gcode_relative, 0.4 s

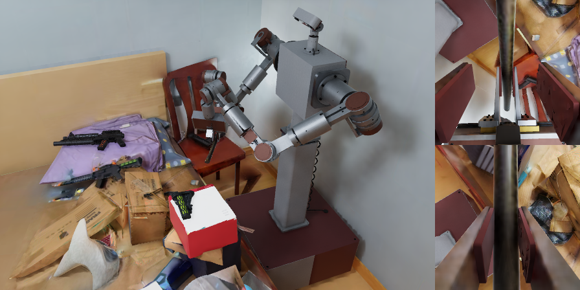R 417 -90 494, 24 40 -88, 85 -53 -1, 16. L 453 -30 558, -22 -36 -91, 84 -54 0, 47. Camera 951 1417 1552, -28 -78 -56, -94 34 0

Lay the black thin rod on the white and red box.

T1 G91 G1 X-0.3 Y-3.8 Z-3.1 A0.0 B0.0 C0.0 S0.0
T2 G91 G1 X-4.8 Y-7.5 Z-18.7 A0.0 B-0.2 C-0.1 S46.4
